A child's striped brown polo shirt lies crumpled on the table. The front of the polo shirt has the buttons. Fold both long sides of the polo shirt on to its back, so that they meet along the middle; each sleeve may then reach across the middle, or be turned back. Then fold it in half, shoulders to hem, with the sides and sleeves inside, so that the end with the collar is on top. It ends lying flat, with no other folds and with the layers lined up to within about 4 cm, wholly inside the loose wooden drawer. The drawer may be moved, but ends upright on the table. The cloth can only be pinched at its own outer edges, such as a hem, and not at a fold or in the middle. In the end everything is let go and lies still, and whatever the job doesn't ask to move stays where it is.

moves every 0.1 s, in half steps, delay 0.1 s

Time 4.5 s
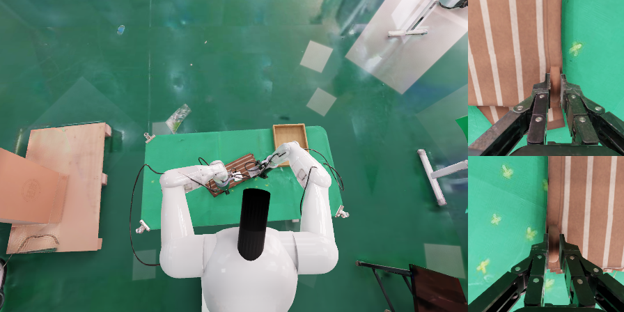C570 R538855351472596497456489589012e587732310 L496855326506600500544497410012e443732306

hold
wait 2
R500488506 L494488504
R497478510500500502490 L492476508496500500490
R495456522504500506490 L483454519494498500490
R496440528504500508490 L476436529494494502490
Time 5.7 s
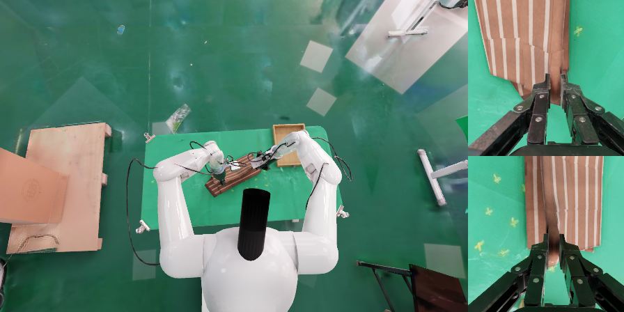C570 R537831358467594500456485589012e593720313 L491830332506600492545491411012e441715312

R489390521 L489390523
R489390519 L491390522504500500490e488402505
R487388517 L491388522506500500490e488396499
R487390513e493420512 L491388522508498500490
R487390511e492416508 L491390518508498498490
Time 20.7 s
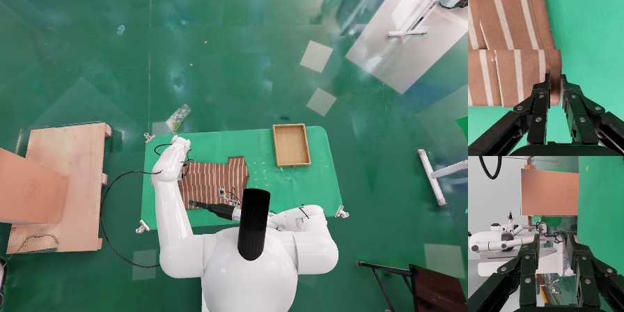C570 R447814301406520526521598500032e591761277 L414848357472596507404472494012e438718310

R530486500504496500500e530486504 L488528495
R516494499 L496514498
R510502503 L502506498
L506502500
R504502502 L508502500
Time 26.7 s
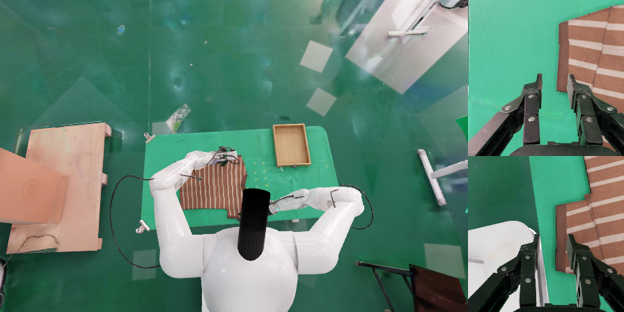C570 R512850285430570485508529595032e617733290 L500849377535587535512533406029e433730303

hold
hold
hold
hold
R500500500500500500500 L508510504
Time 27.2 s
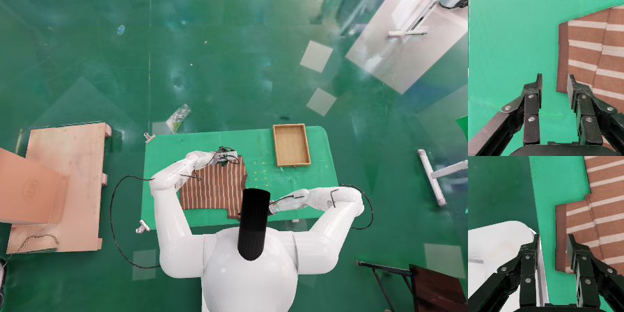C570 R512850285430570485508529595032e617733290 L500849377535587535513533406029e434731303

L514520509
L518522507
L514512505
L512508503500502498500
L510510505
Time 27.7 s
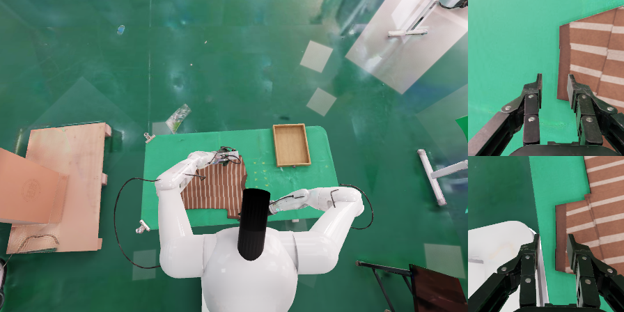C570 R512850285430570485508529595032e617733290 L502852379535587535511533406029e438734304

L508514502
L512512503
L512512503
L512510503
L508506500500500500471
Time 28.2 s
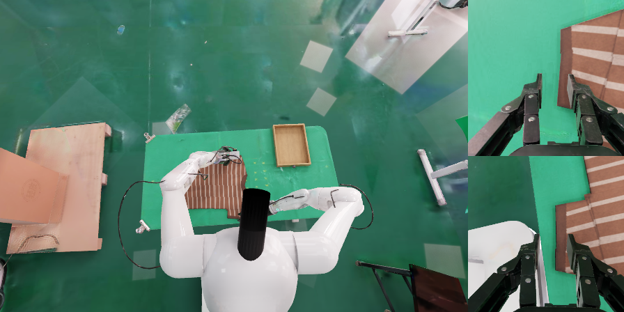C570 R512850285430570485508529595032e617733290 L504855381535587535511534406029e442736303

L504504498500500500471
L500502498500500500483
L500500500500500500490
L498500500500500500490
L498500500500500500490
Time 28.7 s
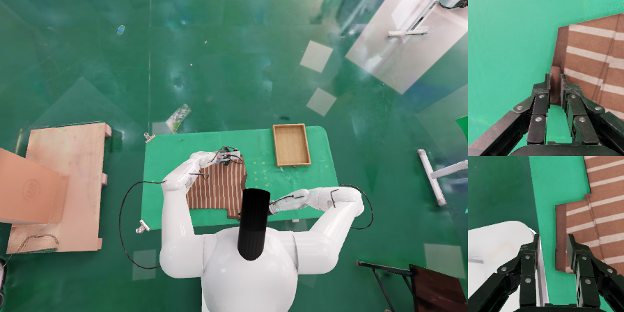C570 R512850285430570485508529595032e617733290 L505856381536587535511533406012e443737304

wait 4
L498488494498500500490
L499476488494500498490
L489454485490500499490
L485438481488498499490
L488424471486502499490
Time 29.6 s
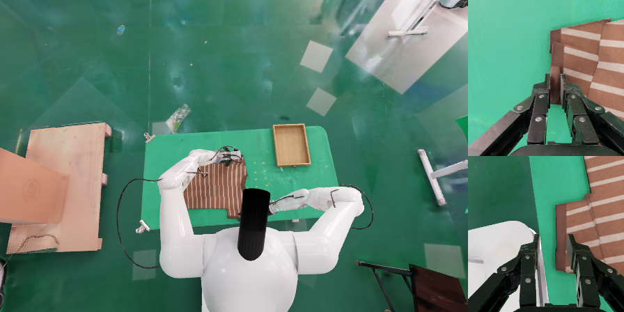C570 R512850285430570485508529595032e617733290 L506850376537588529512527404012e439732305

L484420461484500499490
L487422451484498499490
L487428441486500501490
L484444431486500503490
L484454427486500503490
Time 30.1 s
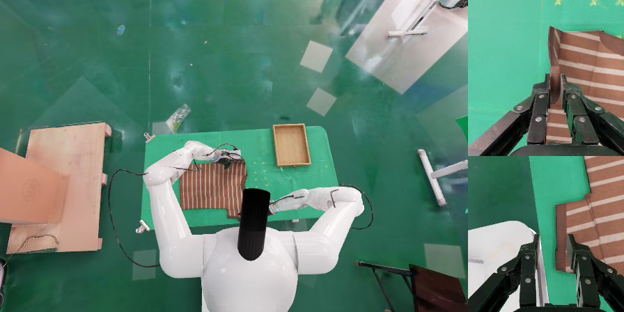C570 R512850285430570485508529595032e617733290 L506831361538591515512512401012e430718307

L484476419482500501490
L489490415480498499490
L489512411480498495490
L491526413482500493490e469536472
L488550417484498491490e464552462
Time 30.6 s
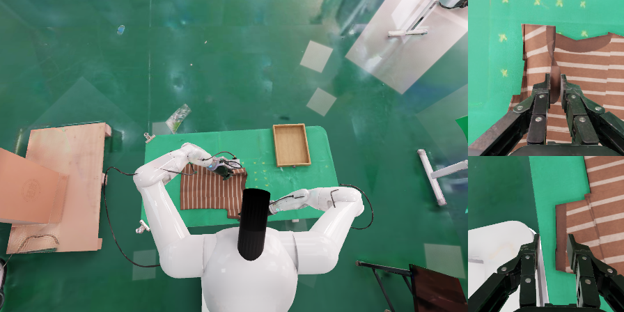C570 R512850285430570485508529595032e617733290 L505828339540592500511496401012e424714304

L492562421489498489490
L489566437492496492490
L492562456
L496548472
L495536480
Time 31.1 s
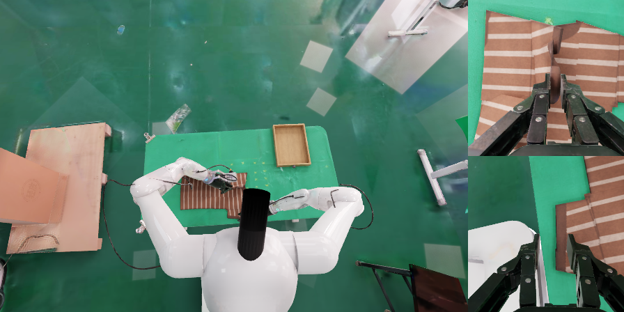C570 R512850285430570485508529595032e617733290 L504842323546589495511488401012e418726297

L494518492
L492510498
L488508495
L488508495
L488508495
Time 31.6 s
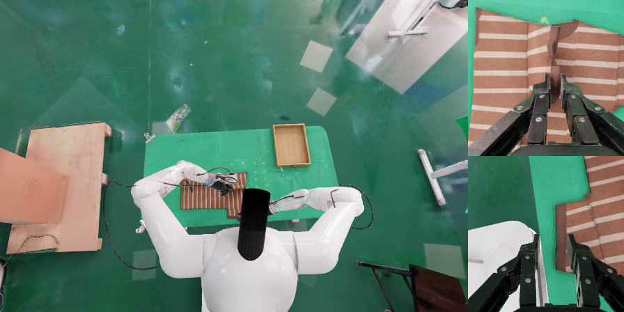C570 R512850285430570485508529595032e617733290 L505844322547588495511488401012e418728295

L488508495
L488508495
L488508495
L488508495
L488508495
L488508495
L488508495
L488508495
R488512497 L488508495500500502517
R476526497 L488508495500500502517
R470526496502498500500 L466486498500500502513
R472520495 L454458504
R478518495 L449448511
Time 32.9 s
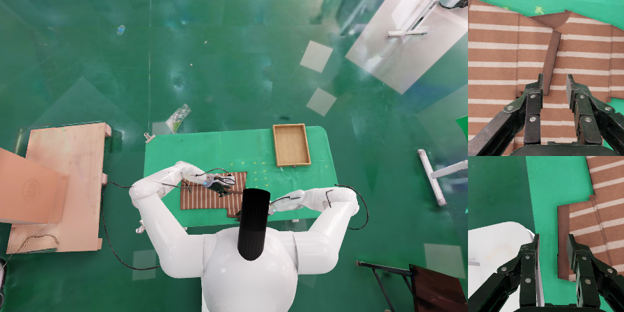C570 R508854285431571486508527596032e614736290 L501843320546589494510488401026e416727294

R486512495500500498500 L465464512
R492504498502500498467 L469476514
R500504502502500500468 L469478512
R500502500500500500480 L469480516
R500500498498500500488 L475484513
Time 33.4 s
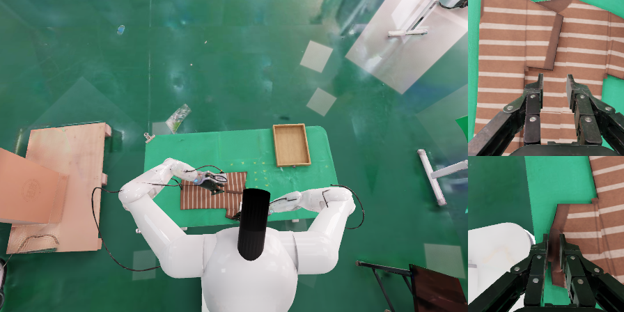C570 R505856284431571486508527596013e611738291 L491836322546589494510488401027e410722291

R500500498500500500488 L481486511
R500500502500500500488 L483488509
L487488511
L487488511
L487488509
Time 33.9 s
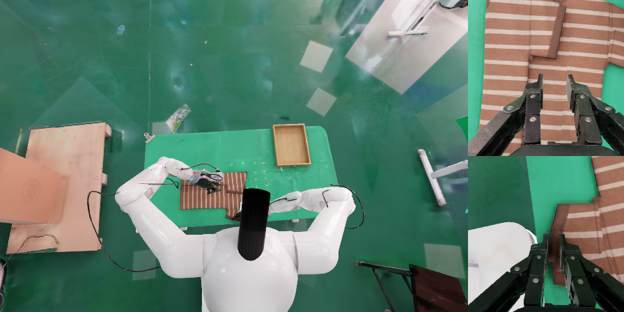C570 R506856284431571486508527596013e611738291 L487834323546589494511488401027e408720290

L487490509500498502500
L493492510
L500494508
L502498502
L502498502
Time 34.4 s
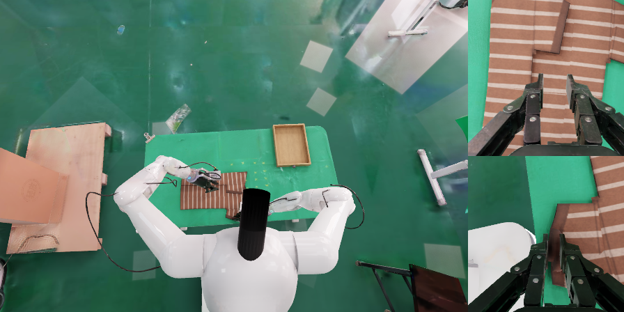C570 R506856284431571486508527596013e611738292 L484833324545589494512488401027e407719289

L504498502
L504498502
L502498502
L502498502
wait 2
R500488506 L465480514502500498500
R499476510496500502490 L426460526502500496500
R501454520492500504490 L396454532
R502442528490502503490 L392456528500496500500
R502428546492502504490 L395456524
R501420552490502503490 L396456526500496502500
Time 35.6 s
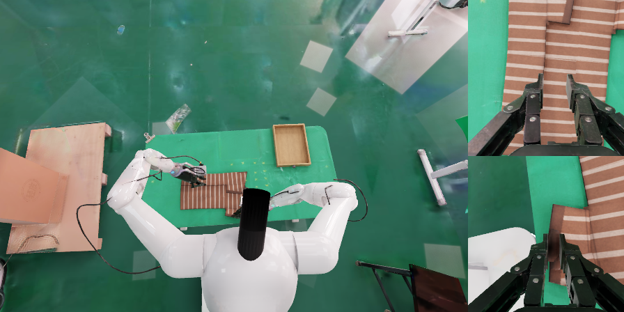C570 R505846288430569482508533594013e612732296 L464824329546589495510489401027e405714288

R500426566494500500490 L396456526
R498432574500498496490 L402454527
R494442578504496494490 L455470518
R494452582506496494490 L500488508
R493472588508498496490 L510498501
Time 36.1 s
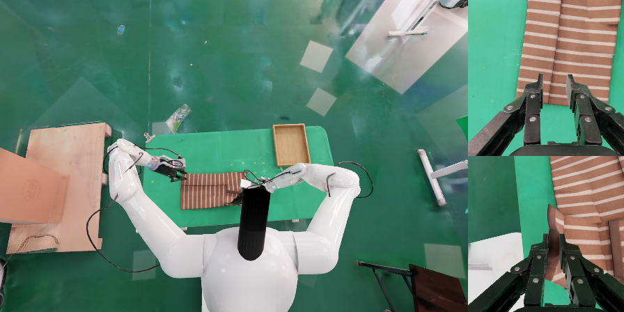C570 R505829306431570480508535593013e609719305 L442816334545589496512489401027e408710293

R493488590510500501490 L504498500
R491508588514500501490e469520512 L504498500
R491522584514500499490 L504498500
R492546572514498495490 L504498502
R490558566514498493490
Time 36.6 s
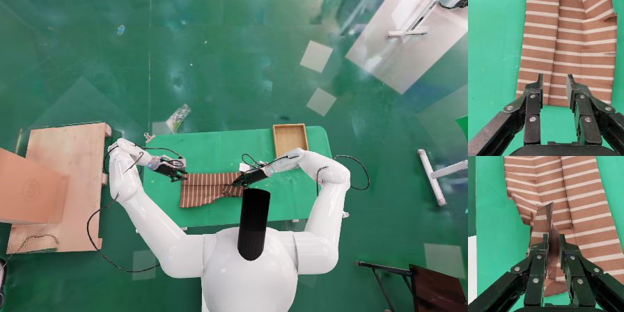C570 R504830331432573489509523597013e601720310 L442816334545589495512489401027e409710294

R492564546514496495490 Le494490496
R492564532514498497490 Le492490496
R493552514510500499490 Le492494494
R496538508508500500490 Le492494494
R500520502 Le492494494
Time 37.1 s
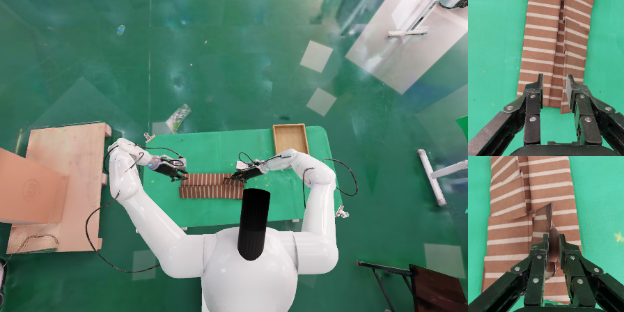C570 R503844343435576498509510599013e592728310 L443815334545589495512489401027e409709294

R500508498 Le492496494
Le492496494
R500502496 Le492496494
R500502494 Le492498494
R500502496 Le492498494
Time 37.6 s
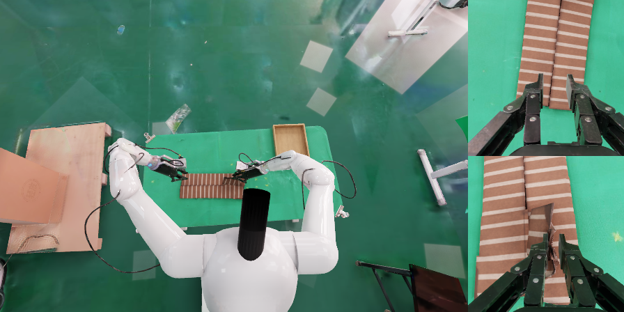C570 R503845343435576499509509599013e591730309 L443816334545589495512489401027e409708294

Le492498494
Le492498494
Le492498494
Le492498494
Le492498494
Le492498494
Le492498494
R500500500500500500515 Le492498494
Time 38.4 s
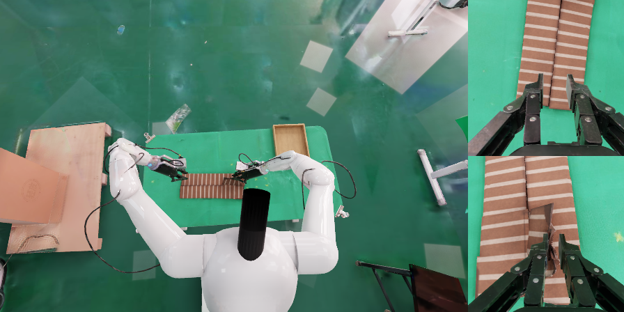C570 R503846343435576499509509599013e591730309 L443816334545589495512489401027e409708294

R500500500500500500515 Le492498494
R500500500500500500512 Le492498494
Le492498494
Le492498494
Le492498494
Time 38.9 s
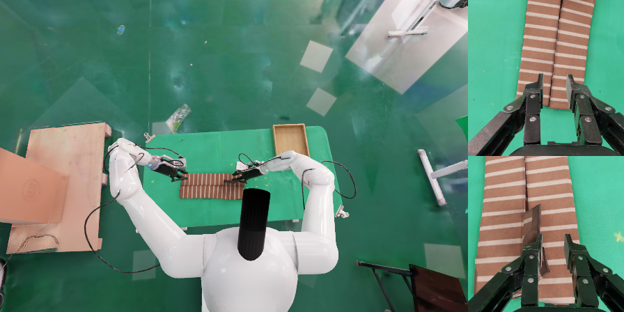C570 R503846343435576499509509599026e592730309 L443816334545589495512489401027e409708294

Le492498494
R524468499498502498500 Le492498494
R550438499498504498500 Le492498494
R558448503491520489500 Le492498494
R550474495481536481500 Le492498494
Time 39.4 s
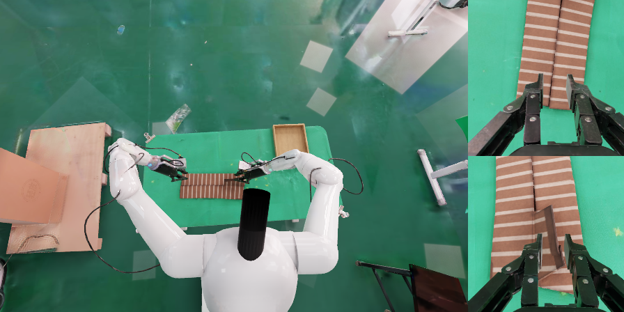C570 R508839341436577498513513598026e597723310 L443816334545589495512489401027e409708294

R533486484479538479500 Le492498494
R531492488477542477500 Le492498494
R525494483477542475500 Le492498494
R519492481477542475500 Le492498494
R517494481475542477500 Le492498494
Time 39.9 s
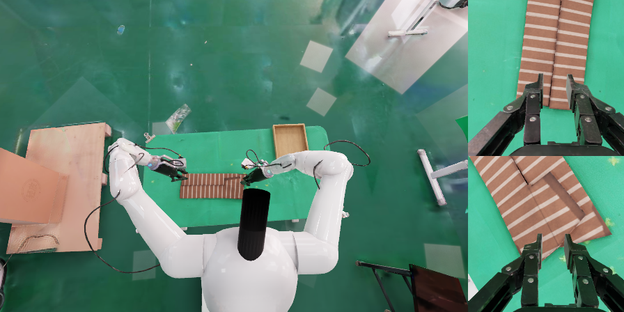C570 R518837334454589500556529578026e594702316 L443816334545589495512489401027e409708294

R517496479475542477500e423450520 Le492498494
R519506473479544475500 Le492498494
R524518469485542473500 Le492498494
R522530469492544472500 Le492498494
R524540471496544470500 Le492498494
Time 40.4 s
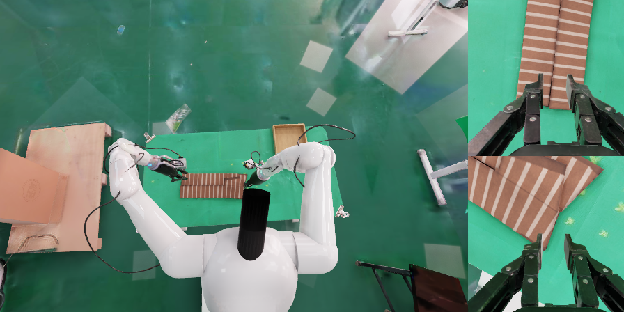C570 R524839327474596497588525540026e574690321 L443816334545589495512489401027e409708294

R519532481501532478500 Le492498494
R516522497505520484500e500536502 Le492498494
R508510508506508492500 Le492498492
Le492498492
R500500496 Le492498492
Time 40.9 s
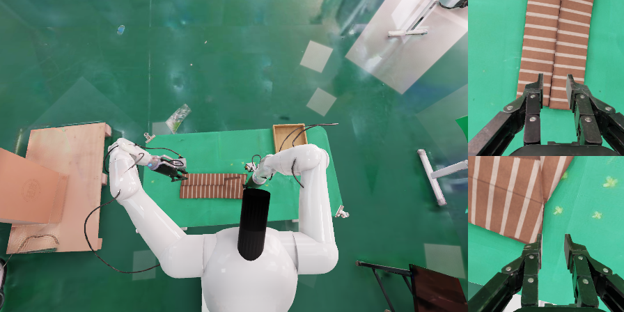C570 R527844325485599499596514525026e572696321 L443816334545589495512489401027e409708294

Le492498492
Le492498492
Le492498492
Le492498492
R486518495498506504500 Le492498494
R476532491496510508500 Le492498494
R474534491493512510500e526556495 Le492498494
R480526493496510508500e530554494 Le492498494
R492524496496508504500 Le492498494
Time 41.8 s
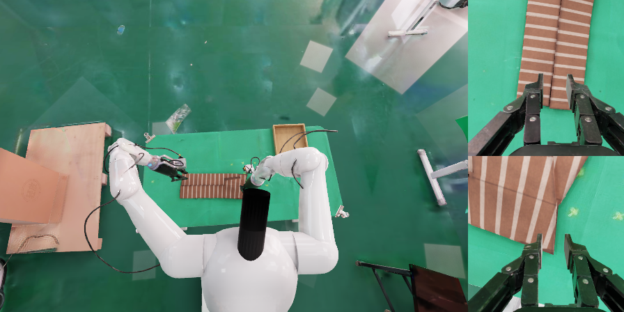C570 R521849323480598497596520519026e574703321 L443815334545589495512489401027e409708294

R498514498 Le492498494
R500512500 Le492498494
R500514500e512526495 Le492498494
R498514500e514530493 Le492498494
R502516500 Le492498494
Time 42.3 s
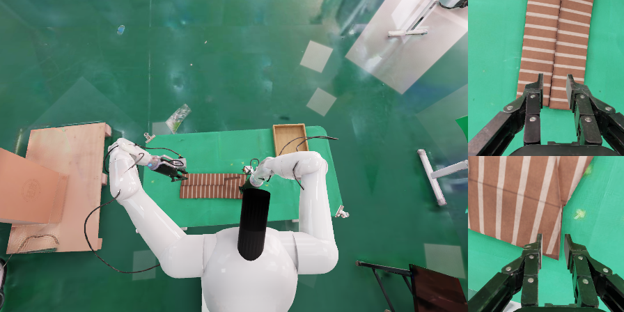C570 R520853322479598496596522516026e577710320 L443816334545589495512489401027e409708294

R502516502 Le492498494
R500514502 Le492498494
R498508502500500500474e508516494 Le492498494
R498502502502500500474e510512497 Le492498494
R504502502500502500485 Le492498494
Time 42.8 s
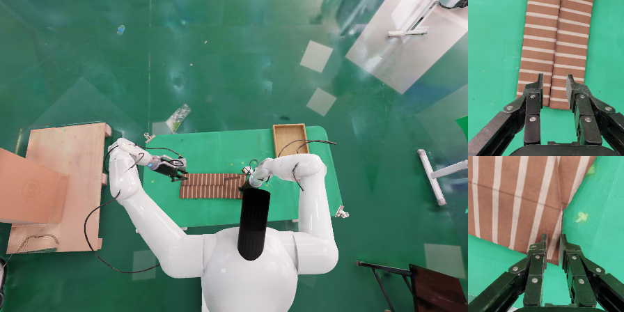C570 R519856322479598496596522516014e577715319 L443816334545589495512489401027e409708294

R504500500500500500489 Le492498494
R504500502500502500489 Le492498494
R504500502500500500489 Le492498494
R504500504 Le492498494
Le492498494
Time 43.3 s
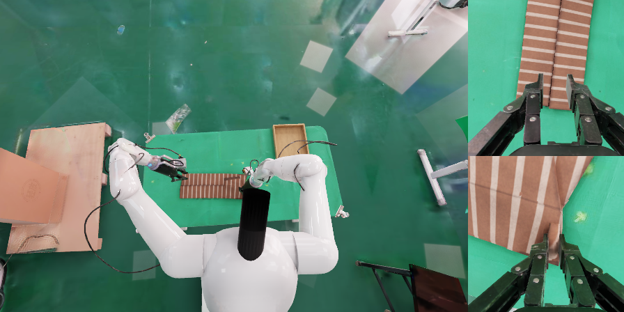C570 R520856322479598496596522516012e578715318 L443816334545589495512489401027e409708294

Le492498494
Le492498494
Le492498494
R530464500494504498490 Le492498494
R562430499490510493490 Le492498494
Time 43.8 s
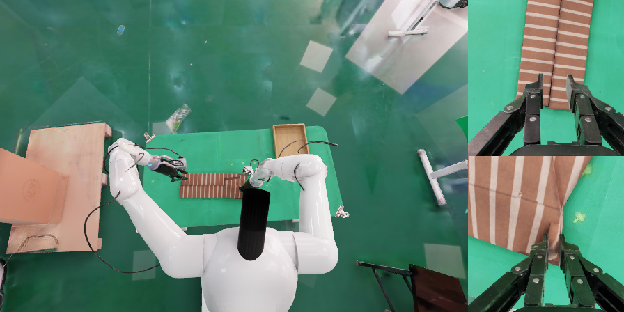C570 R521855322479598495596522515012e580714318 L443816334545589495512489401027e409708294

R580414508488512491490 Le492498494
R580414506488512491490e558450493 Le492498494
R578414506488514491490e557454489 Le492498494
R580414502488512491490 Le492498494
R546448504494508496490 Le492498494
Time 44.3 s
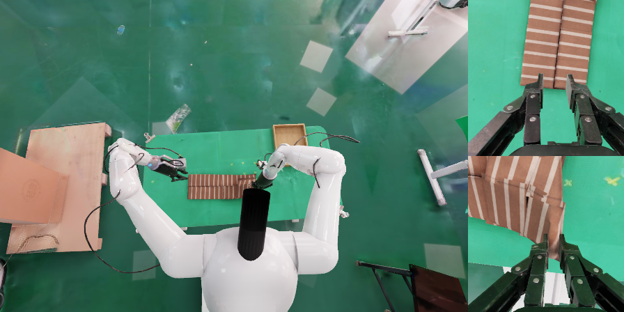C570 R540834321485598486599515504012e591702317 L443816334545589495512489401027e409708294

R514484507 Le492498494
Le492498494
Le492498494
Le492498494
Le492498494
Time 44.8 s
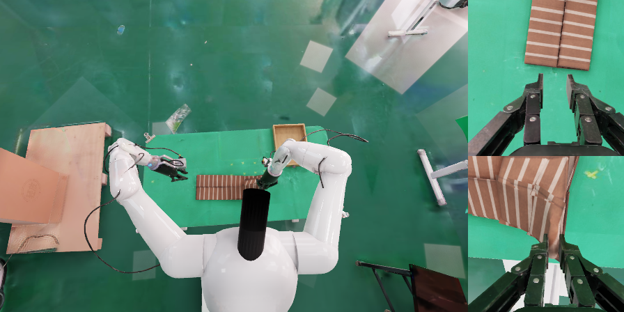C570 R544830322486598485599514501012e594698317 L443816334545589495512489401027e409708294

Le492498494
Le492498494
R536468500498498496490 Le492498494
R574438500496496492490 Le492498494
R590424505497496490490 Le492498494
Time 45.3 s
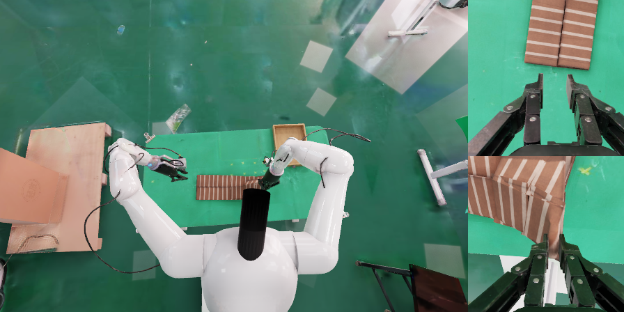C570 R549826321488598484599512503012e596696316 L443816334545589495512489401027e409708294

R590424503497496490490 Le492498494
R588426503498496492490 Le492498494
R590426503498496492490 Le492498494
R594430503501494490490 Le492498494
R596434501501490490490 Le492498494
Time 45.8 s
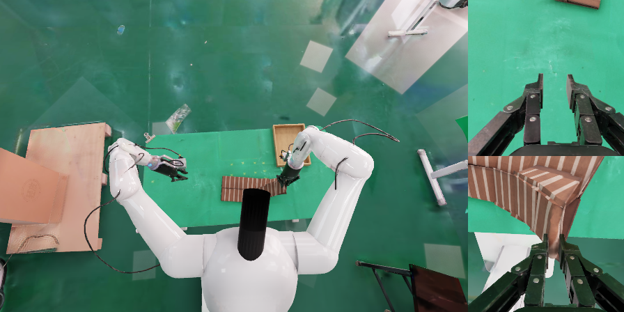C570 R572807321497598481600504508012e605684310 L443816334545589495512489401027e409708294

R600438499500486492490 Le492498494
R604440502502486492490 Le492498494
R590452503502488492490 Le492498494
R574462504502490494490e515458473 Le492498494
R568466502502490494490e511456473 Le492498494
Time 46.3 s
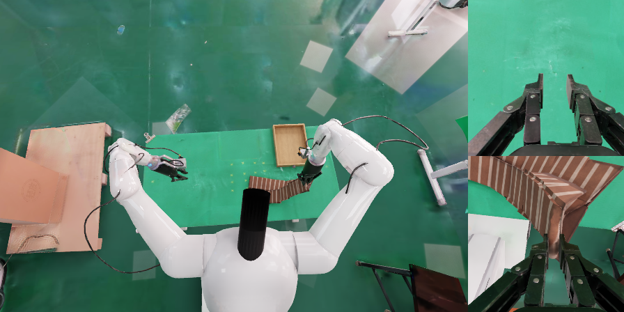C570 R596793321506598481598498522012e612675303 L443816334545589495512489401027e409708294

R540474504504496496490 Le492498494
R540476506504490498490 Le492498494
R558470505502482496490 Le492498494
R556474505502488496490e501468482 Le492498494
R547476513502482496490e495464486 Le492498494
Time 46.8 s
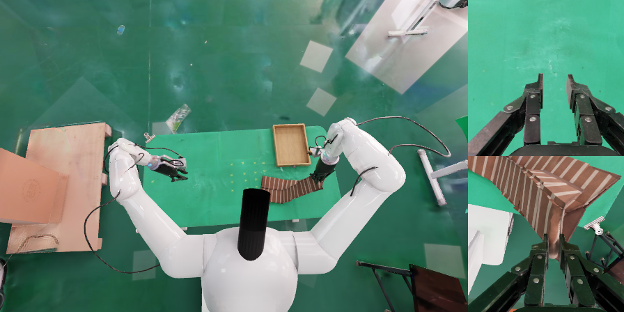C570 R609786322511598484594495533012e615669298 L443816334545589495512489401027e409708294

R545472524504472496490 Le492498494
R536478532504468496490 Le492498494
R530484532502466496490 Le492498494
R520486535502464498490e488482499 Le492498494
R518488537504464498490e488478497 Le492498494
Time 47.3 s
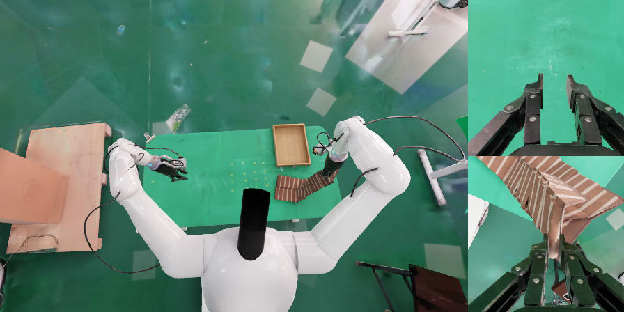C570 R618781328516598490581493558012e615664296 L443816334545589495512489401027e409708294

R512490543504464498490 Le492498494
R508494542502462498490 Le492498494
R504498546502462496490 Le492498494
R498502544502464496490 Le492498494
R491504548504462496490 Le492498494
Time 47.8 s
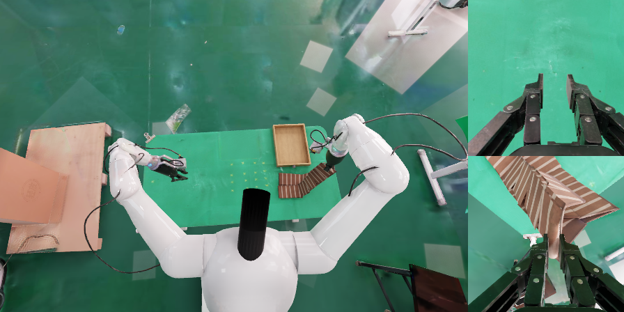C570 R621779339519598498556490582012e612662296 L443816334545589495512489401027e409708294

R489506549504462494490 Le492498494
R487508551502462494490e479496515 Le492498494
R485508551502460494490e479498515 Le492498494
R483510553504462494490 Le492498494
R483512555504462494490 Le492498494
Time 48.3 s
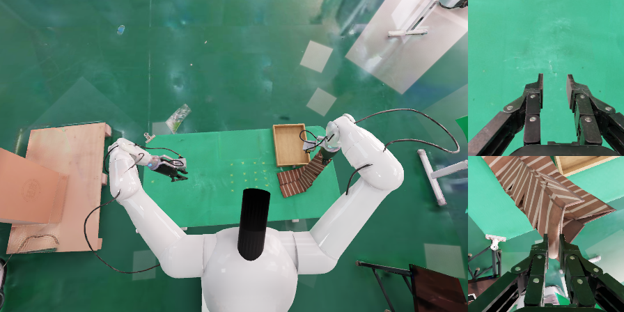C570 R618781352522597509524486596012e610662299 L443816334545589495512489401027e409708294

R479516563506466496490 Le492498494
R478518567508470496490 Le492498494
R485514551506478496490 Le492498494
R483514549508482496490 Le492498494
R481518561512480497490 Le492498494
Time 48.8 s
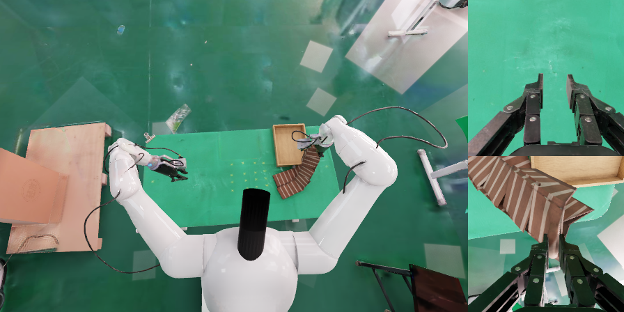C570 R613784367521596520497480598012e608666302 L443816334545589495512489401027e409708294

R476522567512476497490 Le492498494
R486514539506486498490 Le492498494
R486514539506490500490 Le492498494
R485518559510486499490 Le492498494
R480522569510484499490 Le492498494
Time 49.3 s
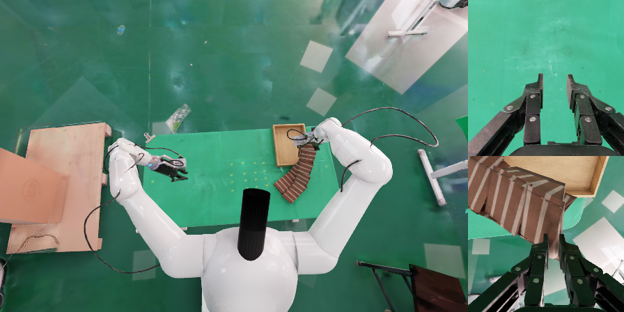C570 R609788381519593531483472594012e607670304 L443816334545589495512489401027e409708294

R486516543506490498490e497528514 Le492498494
R488516543506494500490e495532514 Le492498494
R489522557508494500490 Le492498494
R488526567510494501490 Le492498494
R488518543506494500490 Le492498494
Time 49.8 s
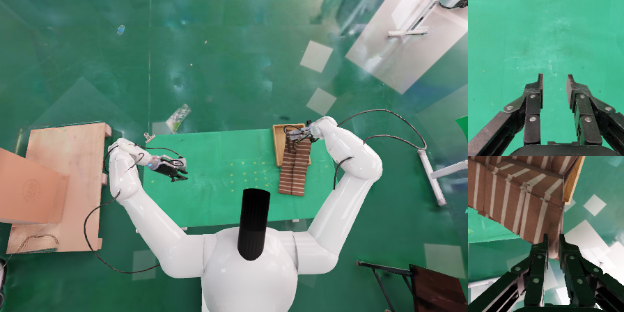C570 R606793396516590540476465590012e605677309 L443816334545589495512489401027e409708294

R490518544506496500490 Le492498494
R487520559508494502490 Le492498494
R480526567508494502490 Le492498494
R486520541506498502490 Le492498494
R482518543508496502490 Le492498494
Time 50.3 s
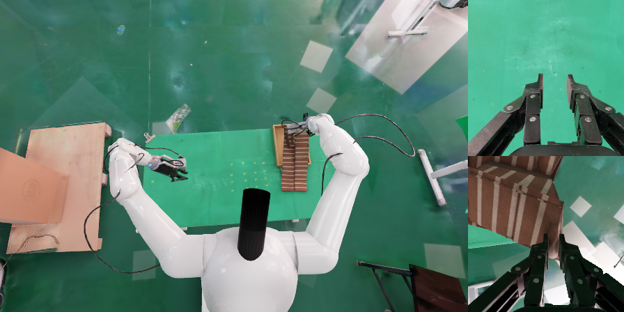C570 R604797410513588546473458587012e601686313 L443816334545589495512489401027e409708294

R487516561510494503490 Le492498494
R484518569512494505490 Le492498494
R484516541508498504490 Le492498494
R484506541510496505490 Le492498494
R485494559516492505490 Le492498494
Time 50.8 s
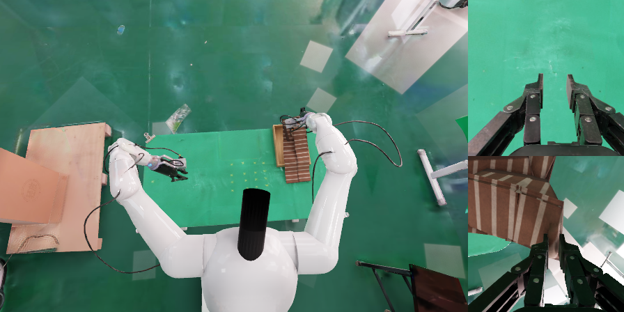C570 R601800424509584554471450582012e596695316 L443816334545589495512489401027e409708294

R487494561516494507490 Le492498494
R488500537510496505490 Le492498494
R487462521506500504490 Le492498494
R491420518504498502490 Le492498494
R497434518 Le492498494
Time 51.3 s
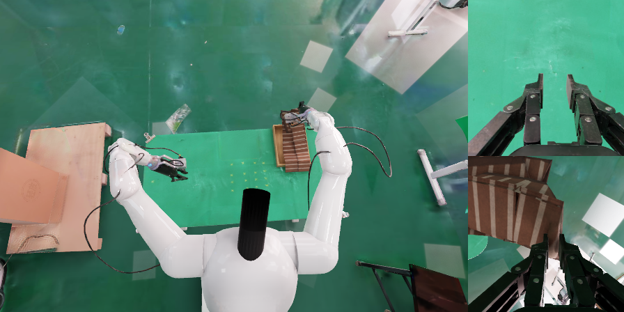C570 R599795434504579562469442576012e595699316 L443816334545589495512489401027e409708294

R502476508 Le492498494
Le492498494
Le492498494
Le492498494
Le492498494
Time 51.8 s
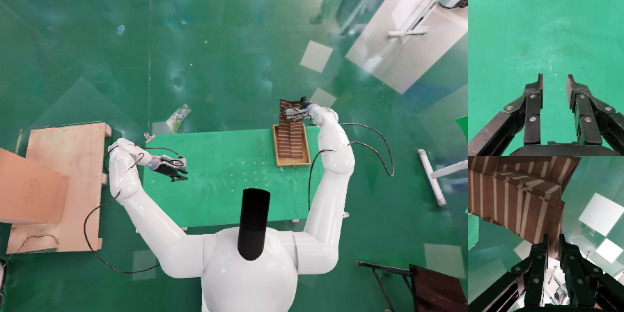C570 R599789436503578563469441575012e595696316 L443816334545589495512489401027e409708294

Le492498494
Le492498494
Le492498494
Le492498494
Le492498494
R500512494498504500490 Le492498494
R503524488498508500490 Le492498494
R503548474494512500490 Le492498494
